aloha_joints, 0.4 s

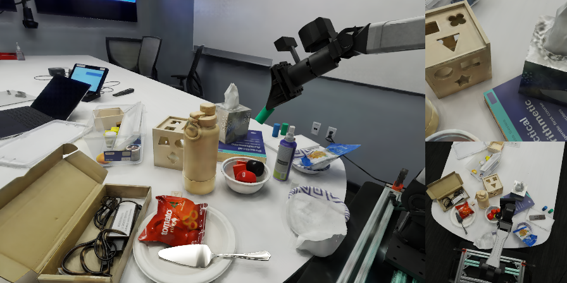R joints -7 84 71 -27 -13 -10, 404 -15 244, 78 14 -61, 17 -99 -1, 27. Camera 74 569 429, 62 -65 -44, -70 -71 7
[-0.116, 1.459, 1.245, -0.466, -0.233, -0.167, 0.36]

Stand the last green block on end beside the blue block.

[-0.200, 1.676, 1.475, -0.648, -0.219, -0.270, 0.22]
